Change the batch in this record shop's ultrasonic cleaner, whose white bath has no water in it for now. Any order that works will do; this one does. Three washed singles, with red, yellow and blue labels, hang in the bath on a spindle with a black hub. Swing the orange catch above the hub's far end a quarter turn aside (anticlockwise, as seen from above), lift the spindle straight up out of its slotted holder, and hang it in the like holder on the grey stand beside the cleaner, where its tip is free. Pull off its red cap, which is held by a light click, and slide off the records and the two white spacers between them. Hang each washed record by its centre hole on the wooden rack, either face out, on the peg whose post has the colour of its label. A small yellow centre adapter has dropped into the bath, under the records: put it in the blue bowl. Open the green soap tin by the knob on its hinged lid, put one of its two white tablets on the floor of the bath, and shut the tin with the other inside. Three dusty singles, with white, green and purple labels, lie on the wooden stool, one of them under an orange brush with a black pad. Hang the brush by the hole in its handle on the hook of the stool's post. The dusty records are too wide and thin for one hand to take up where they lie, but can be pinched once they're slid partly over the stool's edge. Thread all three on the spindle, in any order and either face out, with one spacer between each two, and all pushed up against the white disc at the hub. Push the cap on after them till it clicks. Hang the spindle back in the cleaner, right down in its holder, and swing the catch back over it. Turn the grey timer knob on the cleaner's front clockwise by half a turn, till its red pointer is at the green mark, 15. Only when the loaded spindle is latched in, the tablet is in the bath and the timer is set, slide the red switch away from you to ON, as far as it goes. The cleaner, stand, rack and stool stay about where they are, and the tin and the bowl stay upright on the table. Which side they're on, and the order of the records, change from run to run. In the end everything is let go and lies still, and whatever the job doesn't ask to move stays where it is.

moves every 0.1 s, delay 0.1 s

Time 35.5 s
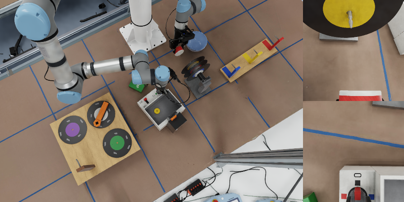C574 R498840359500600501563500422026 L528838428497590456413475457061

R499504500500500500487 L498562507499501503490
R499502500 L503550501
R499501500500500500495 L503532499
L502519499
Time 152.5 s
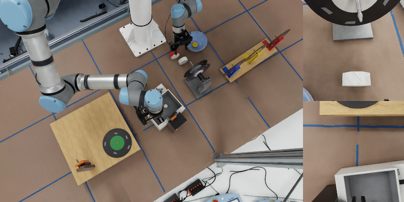C574 R489812307505600498449504586010 L536840427517592465410500456075

R426522410499501502493
R425522410
R425522410
R425522410
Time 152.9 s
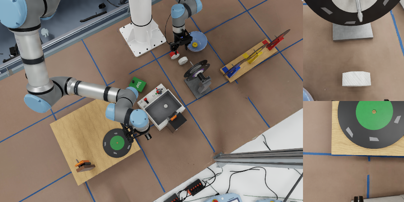C574 R471818285503600498449504586004 L536840427517592465410500456075

R427521412
R429521415500501501500
R440518428500501501490
R450515441
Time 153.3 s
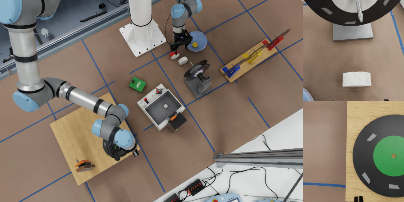C574 R455822264503600497450504586004 L536840427517592465410500456075

R466510460
R478506476
R488504487
R493502494
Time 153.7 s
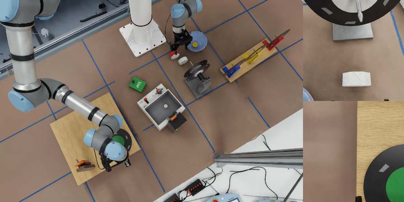C574 R447825255502600497450503586000 L536840427517592465410500456075

R496501497
R497501498
R498501499
hold
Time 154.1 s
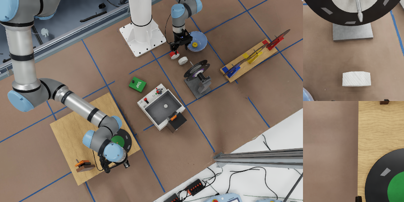C574 R446825254502600497450503587000 L536840427517592465410500456075

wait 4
R501515500 L506511489
R501530499 L511521479500499500500
R501534500 L514532473
R501533500 L515540471
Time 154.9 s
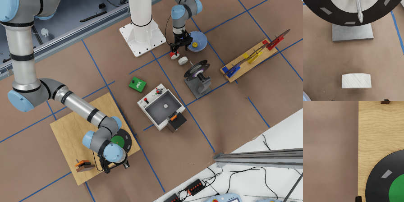C574 R446829254502600497450503587000 L537843425517592465410500456075

R501523501 L513540476
R501515501 L510539482
R501509501 L507528488
R500505501 L504519493
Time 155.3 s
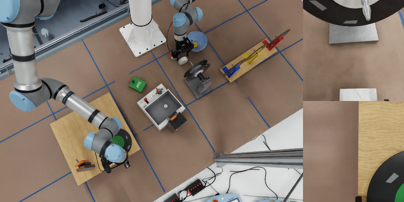C574 R446834254502600497450503587000 L540852419518592465410500456075

R497503506 L503511496500500500460
R494502512 L502506498500500500460
R491501517 L501502499500500500460
R490500520 L501499500
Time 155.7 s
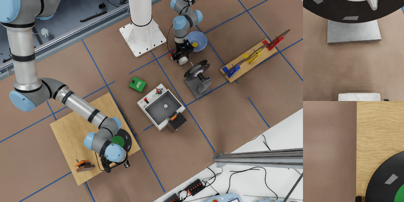C574 R445835255502600497450503587000 L541855418517592465410500456062

R487500523 L500497500500500500460
R486500526 L500496500500500500460
R485500528 L500496500500500500460
R484500530 L500496500
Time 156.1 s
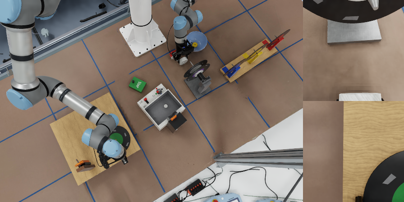C574 R442835261502600497450503587000 L541855418518592465410500456061

R484500530 L500497500
R483500530 L500497501
R483500530 L500498501
R483500529
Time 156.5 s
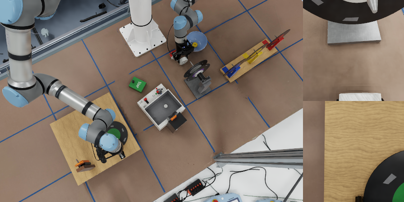C574 R438835268502600497450503587000 L541854418517592465410500456061

R484500529
R484500529
R484500529
R484500529
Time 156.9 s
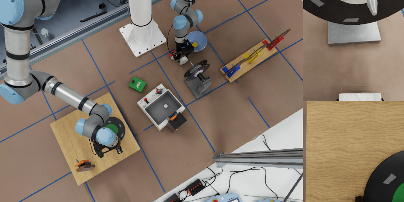C574 R434835275502600497450503587000 L541854418517592465410500456061

R484500529
R484500530
R484500530
R484499529
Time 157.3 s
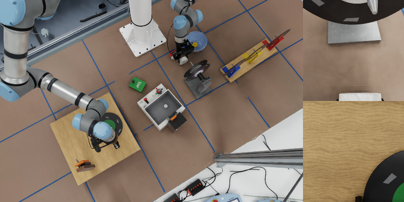C574 R430835281502600497450503587000 L541854418517592465410500456061

R484499529
R484499529
R484500529
R484500529
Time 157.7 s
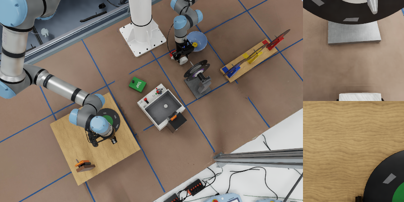C574 R426835288502600497450503587000 L541854418517592465410500456061

R484500529
R484499529
R484499529
R485499529
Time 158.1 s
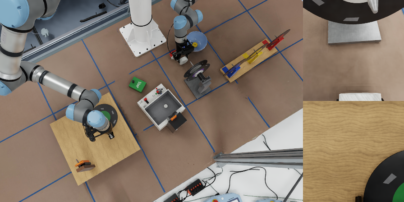C574 R422835295502600497450503587000 L541854418517592465410500456061

R485499529
R485500529
R484500529
R484500529
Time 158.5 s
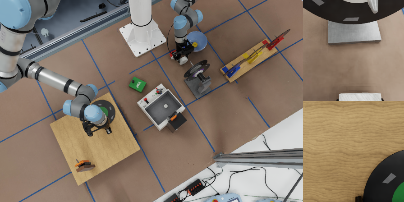C574 R418835302502600497450503587000 L541854418517592465410500456061

R484499529
R484499529
R485499529
R485499529
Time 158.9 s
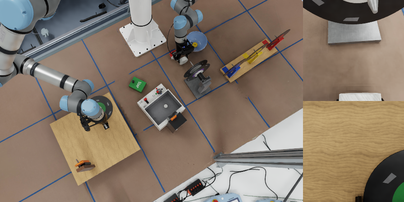C574 R414835309502600497450503587000 L541854418517592465410500456061

R488500523
R491500517
R495500511
R497499506
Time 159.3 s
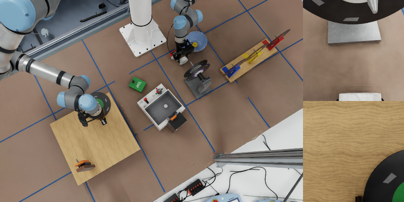C574 R411835314502600497450503587000 L541854418517592465410500456061

R499499503
hold
hold
hold
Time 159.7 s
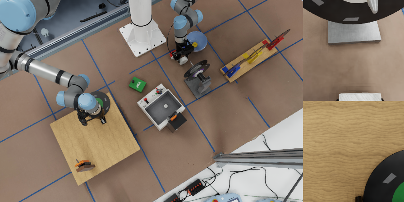C574 R411835315502600497450503587000 L541854418517592465410500456061

hold
R499485509496501500500 L500474498
R496471518494503499500 L500448497
R491473538478511495514 L501422490499496500490
R486481551466518492500 L503405484498492499490
R488487548466518491500 L503422486498492499490
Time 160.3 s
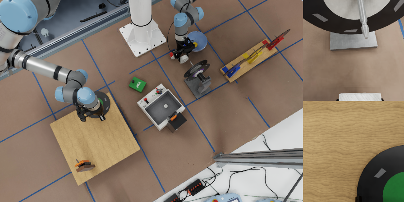C574 R409830320502599487454513588000 L541841417518592465411500454061

R489487553462520488507 L506438481499492499490
R490485556460520487500 L509456477499493499490
R490485558459520487500 L509474479499495500490
R489485559459519487500 L509487482499497500490
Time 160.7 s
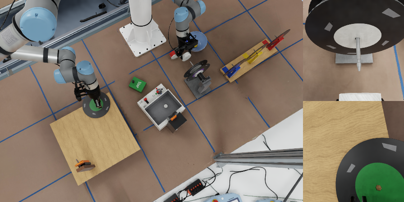C574 R405829334503589455473544585009 L542827412521591466414501448061

R492486553464516488504 L507495489
R494487548468513489506 L504499493
R494488544471511490508 L502501497
R495490542473510491508 L501501498
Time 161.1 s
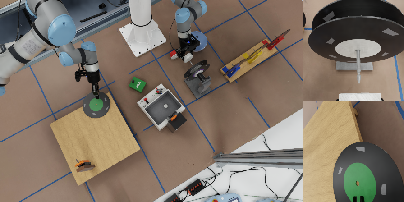C574 R402826346501572430489569571011 L544825409522591465415500447061

R494491538476509492505
R494492535478509493500
R496493526484507495500
R497495517490504497500
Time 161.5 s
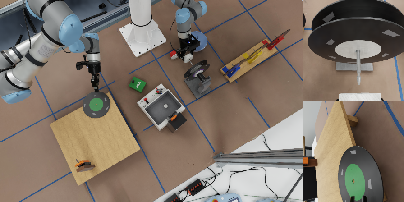C574 R400824355499557418499582557015 L544825409522591465415500447061

R499497509494502498500
R499499504497501499500
hold
hold
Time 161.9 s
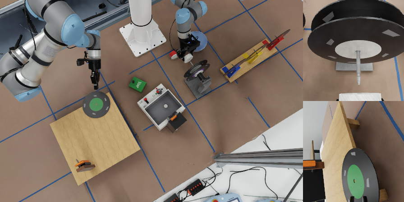C574 R400823357499553415502585553016 L544825409522591465415500447061

hold
hold
hold
hold
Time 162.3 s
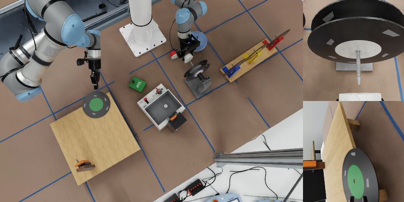C574 R400824357498553415502585553016 L544825409522591465415500447061

hold
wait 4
R500507504489501501500 L504499494499500499490
R501514508479501501500 L508499488
R501523513466502501500 L509499486
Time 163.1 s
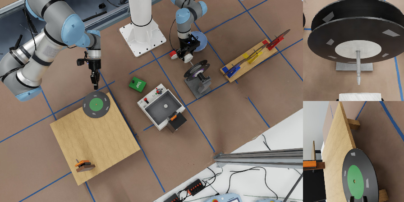C574 R400825357498549413501587549016 L544825409522591465415500447061

R503529518457502501500 L509499486
R504529516457502501500 L507500489
R505527513458501501500 L505500492
R504519496470501501500 L503500495
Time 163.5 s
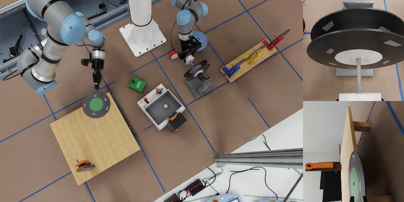C574 R399832360495517402501598517016 L546825406522591464415500447061

R503513479480500501500 L502500497
R501505467489500501500
R500500459494500500500
R500498467
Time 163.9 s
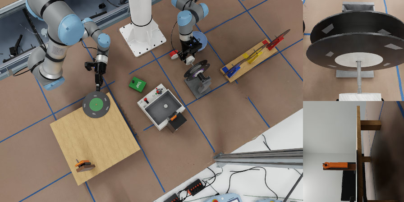C574 R400835355495501400500600501016 L547825405522591464415500447061

R499498477
R500499487500500500483
R500499494500500500483
R501500497500500500483
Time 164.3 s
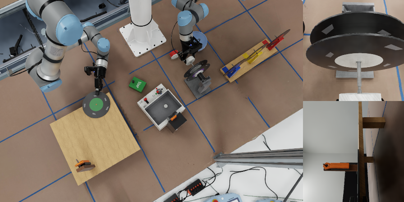C574 R400835349494500400500600500016 L547825405522591464415500447061

hold
R501500500500500500494
hold
hold
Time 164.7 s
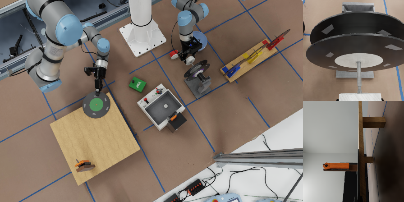C574 R400835349494500400500600500003 L547825405522591464415500447061

hold
R500491503 L509500485
R500481504 L519500469
R500481504 L522499464
R499484504 L523499463
R499489502 L517499473
R499494501 L511499482
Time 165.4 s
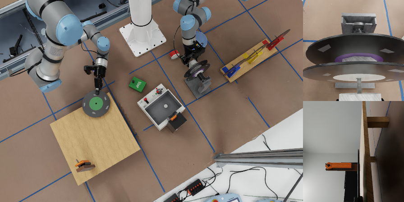C574 R400830350494500400500600500003 L552825396523591464415500447061

R499497501 L506500490499500499515
R499498500 L503500495499500499515
L502500497499500499515
L501500498499500500515
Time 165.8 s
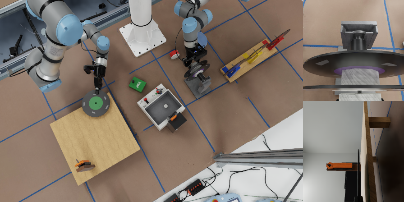C574 R400830350494500400500600500003 L553825394523590464415501447063

L500500499500500500513
hold
hold
hold
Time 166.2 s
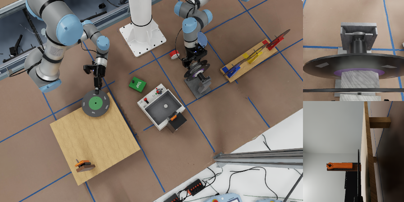C574 R400829350494500400500600500003 L553825394523590463415500447075

hold
hold
hold
hold
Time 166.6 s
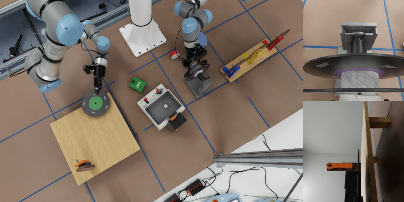C574 R400830350494500400500600500003 L553825394523590464415501447075

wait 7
R522489502509497502496 L497481513
R544479504517494504496 L495462525
R570466507528490506496 L503459550495513499500
R589456509535487507496 L512462571490525498500
R599450510539486508496 L529487586485538497500
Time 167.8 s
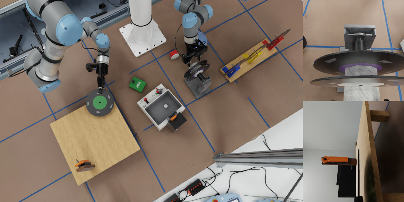C574 R411825351499516401496599516003 L553818401522590461413500452075

R579458508530488506496 L527497572486534498500
R581455508531487506496 L536514575485538497500
R558466505522490504496 L530514558488530498500
R564464506525490505496 L534518563487532498500
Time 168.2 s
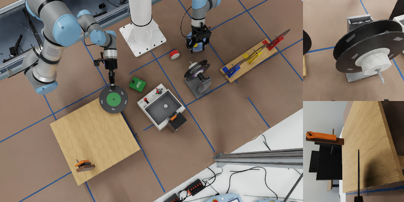C574 R431815353506543410488590542003 L560819419509583446402498481075

R572461508529489506496 L537519569486535498500
R584459513533488507496 L534519565487532497500
R594456517536487507496 L531516559489528498500
R600459525537486506496 L523510543492519498500
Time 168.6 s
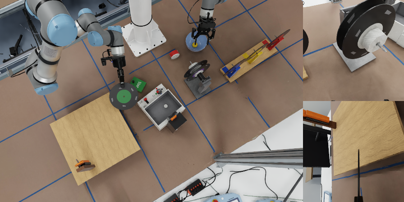C574 R448807355509563423479577561003 L568823434494577436400499508075

R604463533537485506496 L515506528495512499500
R604471543535485505496 L509504516498507499500
R604478550533486505496 L505502508499503499500
R601486558531487505496 L503502504
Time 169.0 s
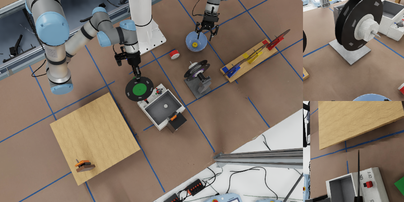C574 R472800364512584447468554578003 L571824440488574434402500518075

R598492563529489505496 L501502503
R596497567528489506496 L501501502
R594500569528490506496
R593501569527490506496
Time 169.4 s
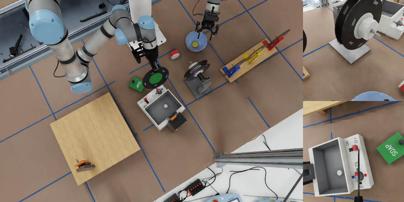C574 R496799379512595470458532585003 L572825441488574434402501518075

R593502569527490505496
R594505565524491505496
R595509562522492504496
R593517552516495503496
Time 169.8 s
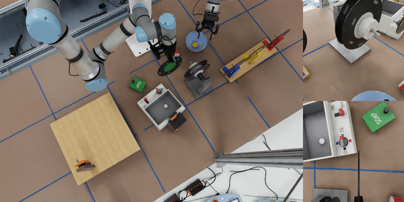C574 R518800395509599492450512586003 L572825441488574434402501518075

R591525543511496502496
R575527529507498501496
R559527518504499501496
R538520510
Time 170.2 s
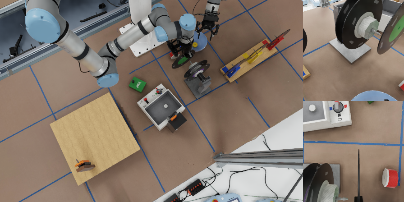C574 R539806404507600501448503585003 L572825441489575434402501518075

R522513505
R512507503
R506503502
R502501501
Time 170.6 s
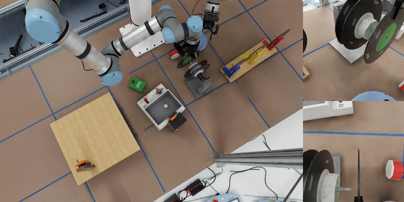C574 R544809405507600502448502585003 L572825441488574434402501518075

hold
hold
R498498500
R498498500
R498499499
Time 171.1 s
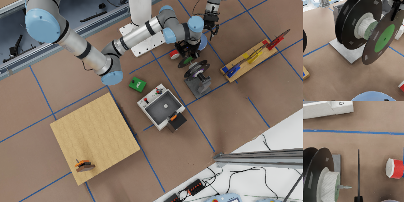C574 R545809406507600502447502585003 L572824441488574434402501518075

R498500499
R498501499
R499502499
hold
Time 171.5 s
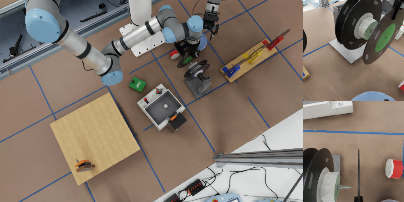C574 R544809406507600502447502585003 L572824441488574434402500518075

hold
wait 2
R505500494499500499496
R508500489498501499496
R509499487
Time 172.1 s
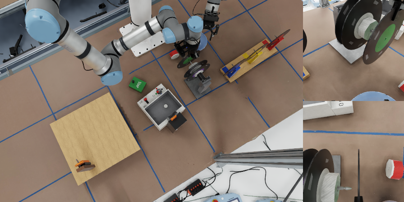C574 R544809405507600502448502585003 L572824441488574434402500518075

R509499488
R508498490
R507497491
R506497494
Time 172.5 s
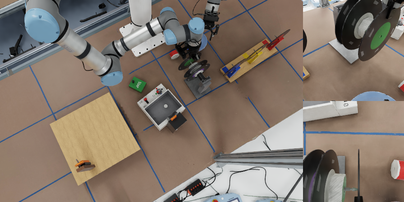C574 R546810402507600500448504586003 L572824441488574434402500518075

R504498496
R503498497
R502498499
R501498499
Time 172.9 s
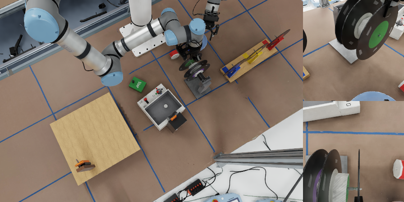C574 R547809401507600500448504586003 L572824441488574434402500518075

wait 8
R507500490
R513500479
R513500480
R511500483
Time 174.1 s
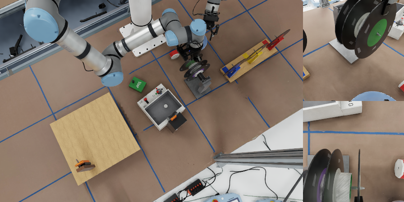C574 R549809398507600500448504586003 L572825441488574434402501518075

R506501490500500500514
R503501494500500500512
R502501497500500499512
R501501498500500500512
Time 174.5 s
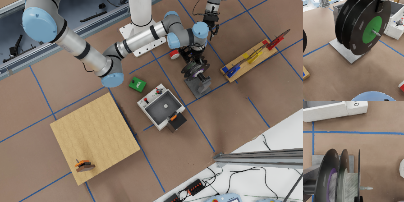C574 R550809395508600500448504586010 L572825441488574434402501518075

R501501499500500500505
hold
hold
hold
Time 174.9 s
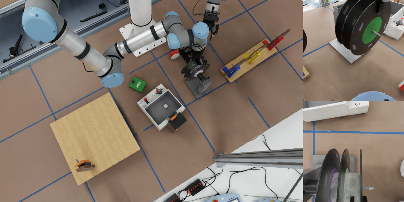C574 R551809395508600500448504586016 L572825441488574434402501518075

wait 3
R498477499 L479507499504493501500
R496454497 L457514498508486501500
R496442490498489495500 L431521496513477502500
R497438483497478491500 L413525496516471503500
